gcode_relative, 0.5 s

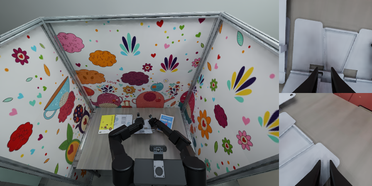R 578 19 15, 56 54 -63, 69 -72 1, 16. L 512 132 55, 27 4 -96, 18 -98 1, 22. Camera -127 73 1254, 68 4 -73, 3 -100 -3

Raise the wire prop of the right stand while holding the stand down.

T1 G91 G1 X-0.4 Y-0.4 Z0.0 A0.0 B0.0 C0.0 S16.0
T2 G91 G1 X0.3 Y-1.3 Z0.3 A0.0 B0.0 C0.0 S22.5
